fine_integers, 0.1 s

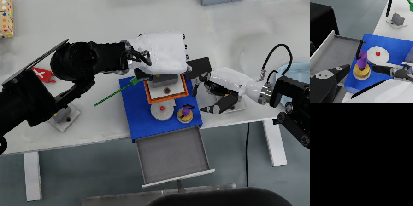R 409 -88 121, -39 81 -44, 90 43 -1, 33, tips -15 117 192, -16 177 201, -26 128 150, -48 134 144, -69 139 137. L 417 -1 304, -19 -5 -98, 18 -98 2, 51, tips 57 120 194, 59 192 202, 60 136 146, 80 139 136, 101 145 128. Camera 95 35 1181, 29 -1 -96, -5 -100 0
40860,-8765,12080,-11200,-17704,-6930,3345,-1511,11741,19233,-1577,17719,20084,-2632,12767,14980,-4776,13417,14363,-6880,13946,13747,41674,-58,30437,30769,2717,-2992,5104,5730,11970,19362,5945,19202,20171,5983,13550,14628,7976,13943,13637,10068,14475,12849

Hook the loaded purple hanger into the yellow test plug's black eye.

40830,-8587,11702,-11082,-17892,-6831,3938,-1512,11795,19225,-1583,17670,20081,-2632,12768,14980,-4776,13417,14363,-6879,13946,13746,41362,230,29658,30928,2762,-3239,3423,5729,11958,19364,5948,19179,20172,5983,13550,14628,7976,13943,13636,10068,14475,12849
